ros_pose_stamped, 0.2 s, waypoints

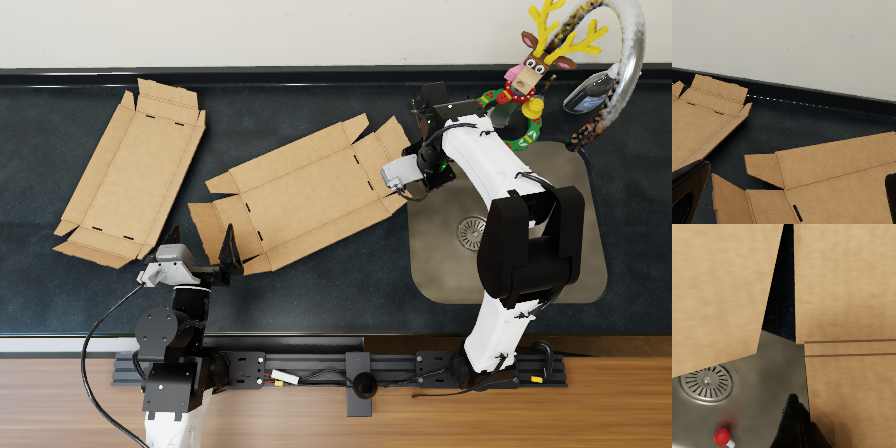R 395 -182 35, 1 -1 -100, 90 43 0, 0. L 243 241 168, 100 -4 -8, -3 -100 7, 96. Camera 90 1 780, 26 1 -96, 0 -100 -1
right_pose: {position: {x: 0.3952, y: -0.1825, z: 0.0354}, orientation: {x: 0.533, y: 0.846, z: -0.002, w: 0.008}}
right_gripper: {position: 0.0000}
left_pose: {position: {x: 0.2426, y: 0.2410, z: 0.1679}, orientation: {x: 0.735, y: 0.013, z: 0.677, w: 0.037}}
left_gripper: {position: 0.0960}

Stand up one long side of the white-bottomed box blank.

right_pose: {position: {x: 0.3988, y: -0.1865, z: 0.0398}, orientation: {x: 0.526, y: 0.851, z: 0.001, w: 0.004}}
left_pose: {position: {x: 0.2426, y: 0.2410, z: 0.1680}, orientation: {x: 0.735, y: 0.013, z: 0.677, w: 0.037}}
